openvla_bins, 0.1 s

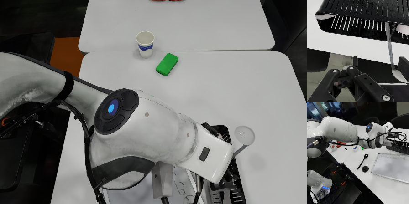R 179 146 469, 67 40 63, -8 -80 60, 68. Camera 682, -1 -46 -89

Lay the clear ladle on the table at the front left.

130 118 129 125 131 125 255
